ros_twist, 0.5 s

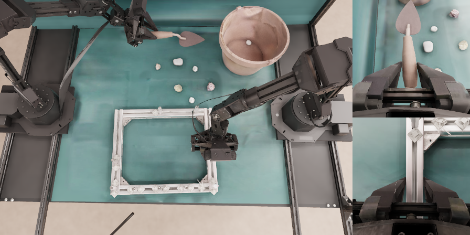R -166 -138 22, -52 -2 -85, -4 100 0, 30. L 277 76 117, 1 -77 -64, -100 3 -5, 27. Camera -302 -6 895, 31 -1 -95, 2 -100 1

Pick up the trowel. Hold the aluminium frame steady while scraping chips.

right_twist: {linear: {x: 0.000, y: 0.000, z: 0.000}, angular: {x: 0.00, y: 0.00, z: 0.00}}
right_gripper: {position: 0.000}
left_twist: {linear: {x: 0.001, y: 0.010, z: -0.106}, angular: {x: -0.23, y: 0.12, z: 0.04}}
left_gripper: {position: 0.016}
